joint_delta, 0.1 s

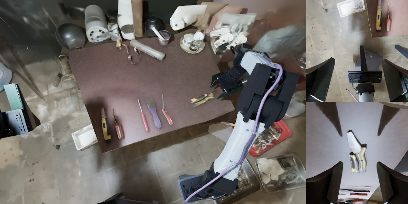R joints -33 137 99 -52 0 49, 369 -425 55, 1 0 -100, -99 -14 -1, 62. L joints 10 84 109 -86 6 10, 274 257 406, 48 -3 -88, -3 -100 1, 87. Camera 93 -34 800, 37 -9 -93, -25 -97 0

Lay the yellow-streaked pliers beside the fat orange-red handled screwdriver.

R501521490533495498501 L500500500500500500501
